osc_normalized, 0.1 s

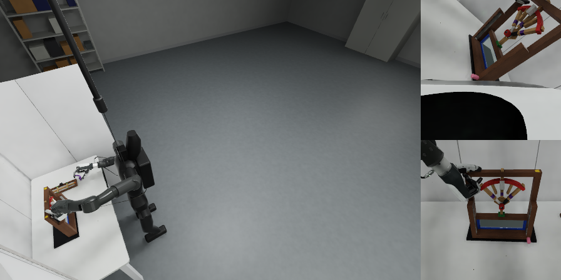R 405 -261 164, 54 80 -26, 67 -21 72, 45, tips -61 120 175, -55 187 167, -41 122 106, -58 127 97, -85 124 93. L 580 91 329, 68 -74 -1, 2 3 -100, 27, tips -6 128 185, -6 176 180, 5 124 115, 24 130 113, 45 130 116. Camera -29 1224 1692, -37 -59 -72, -84 53 0

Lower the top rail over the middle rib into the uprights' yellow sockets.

[0.000, 0.000, 0.000, 0.000, 0.000, 0.000, -0.04, 0.000, 0.000, 0.000, 0.000, 0.000, 0.000, 0.000, 0.000, 0.000, 0.000, 0.000, 0.000, 0.000, 0.000, 0.000, -0.011, 0.021, 0.002, 0.000, 0.000, 0.000, 0.28, 0.000, 0.000, 0.000, 0.000, 0.000, 0.000, 0.000, 0.000, 0.000, 0.000, 0.000, 0.000, 0.000, 0.000, 0.000]
